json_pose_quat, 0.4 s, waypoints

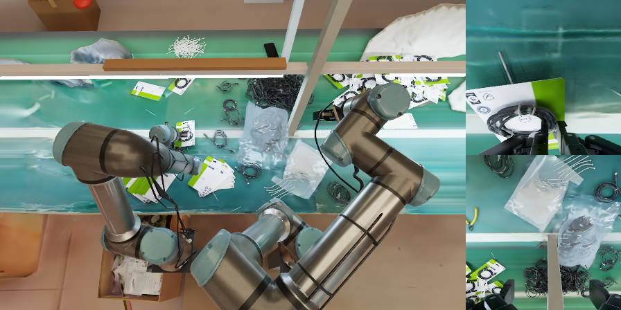R 376 -316 434, 49 0 -87, 0 100 0, 87. L 562 300 37, 53 0 -85, 0 100 0, 14. Camera -97 -4 1089, 46 2 -89, 1 -100 -1
{"right": {"position": [0.376, -0.316, 0.434], "rotation": [0.256, 0.002, 0.967, 0.000], "gripper": 0.087}, "left": {"position": [0.562, 0.300, 0.037], "rotation": [0.275, -0.001, 0.962, 0.002], "gripper": 0.014}}

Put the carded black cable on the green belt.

{"right": {"gripper": 0.088}, "left": {"position": [0.563, 0.299, 0.063], "rotation": [0.276, -0.001, 0.961, 0.000], "gripper": 0.000}}
